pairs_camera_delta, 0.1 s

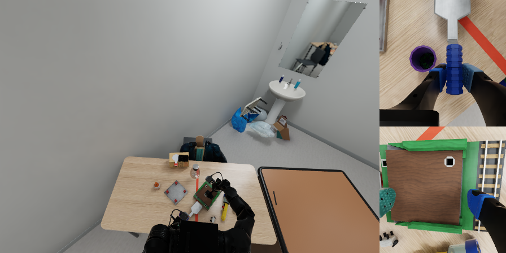R 151 479 1098, -37 55 75, 66 -41 63, 94. L -35 629 970, 37 27 89, 73 50 -46, 20. Camera 1195, 2 -70 -72

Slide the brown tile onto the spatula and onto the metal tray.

R: position x=-2 y=+12 z=+5 rotation rx=-1.1 ry=-0.2 rz=-0.2 grip=+1 | L: position x=+2 y=+0 z=+2 rotation rx=+0.0 ry=+0.1 rz=-0.5 grip=-20
